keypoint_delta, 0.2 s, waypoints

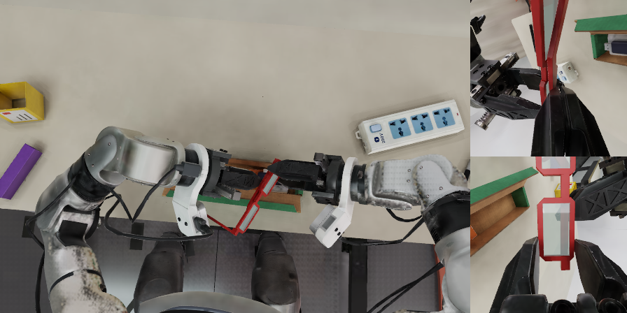R 62 675 110, -90 41 17, -37 -90 23, 27. L 27 673 95, 81 59 -6, -53 77 36, 0. Camera 852, 0 98 19, 100 0 0

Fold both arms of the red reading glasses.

R500500500496489503504511498 L476490500499500500499500499
